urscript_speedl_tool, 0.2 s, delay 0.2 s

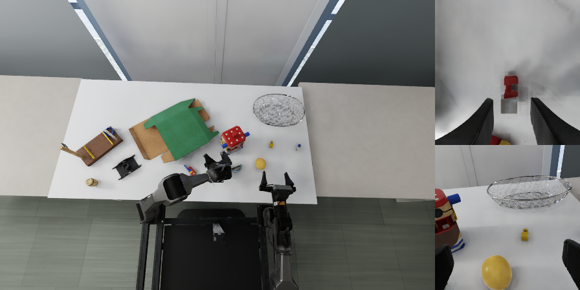R 300 932 171, 2 25 97, 100 4 -3, 100. L -15 1076 241, -34 89 31, 52 45 -73, 35. Camera 1108, 3 95 32, 100 -3 0

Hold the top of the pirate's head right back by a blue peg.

speedl(in_tool([0.000, 0.000, 0.000, 0.00, 0.00, 0.00]), a=5) # right
rq_move(0) # right
speedl(in_tool([0.000, -0.001, 0.031, 0.00, 0.00, 0.00]), a=5) # left
rq_move(169) # left
